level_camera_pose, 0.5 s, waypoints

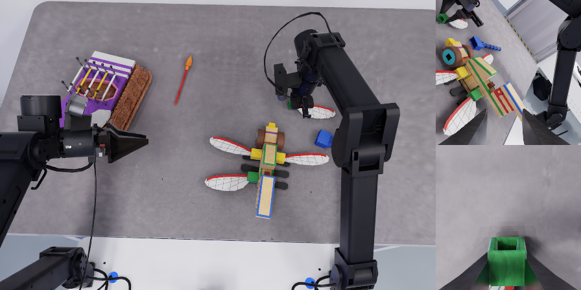R 221 804 475, -7 100 0, 0 0 100, 24. L -150 585 261, 95 26 16, 30 -73 -61, 25. Camera 824, 0 92 39, 100 0 0
R555701369493600500500500600024 L463646315595526516530427439025

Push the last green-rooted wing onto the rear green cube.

R555692370494600501500499600009 L463645315596525515529427438025
